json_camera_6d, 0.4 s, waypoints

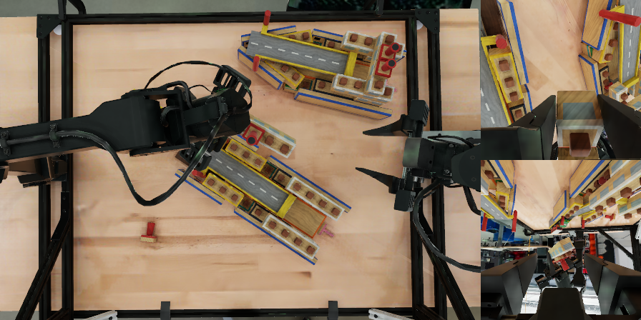R 224 -15 603, -80 -13 59, -17 99 -2, 59. L -11 -80 631, 47 -19 86, 46 -78 -42, 31. Camera 851, 0 -2 -100
{"right": {"position": [0.224, -0.015, 0.603], "rotation": [0.580, 0.114, 0.806, -0.172, 0.985, -0.015], "gripper": 0.059}, "left": {"position": [-0.011, -0.080, 0.631], "rotation": [-0.758, -0.591, 0.276, 0.457, -0.783, -0.421], "gripper": 0.031}}

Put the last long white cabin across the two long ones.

{"right": {"position": [0.136, -0.034, 0.610], "rotation": [0.821, 0.222, 0.526, -0.388, 0.892, 0.230], "gripper": 0.059}, "left": {"position": [0.021, -0.092, 0.704], "rotation": [-0.778, -0.557, 0.289, 0.415, -0.802, -0.429], "gripper": 0.000}}
